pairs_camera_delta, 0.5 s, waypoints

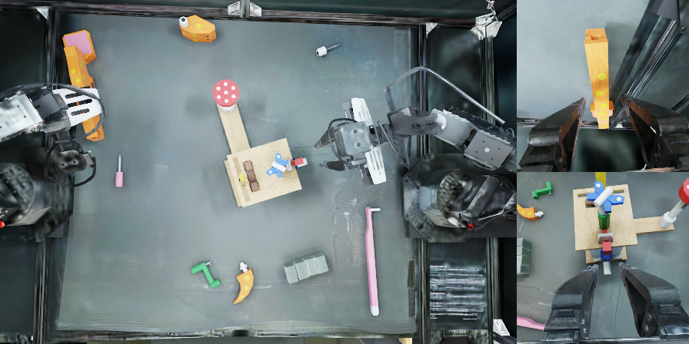R 119 -32 691, -72 22 66, -24 -97 7, 25. L -364 -138 736, -14 -20 97, -96 25 -9, 46. Camera 846, 6 -5 -100

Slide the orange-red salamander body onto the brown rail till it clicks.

R: position x=+0 y=+0 z=+0 grip=+1 | L: position x=-3 y=-11 z=+44 rotation rx=-0.1 ry=+0.8 rz=-0.1 grip=+1
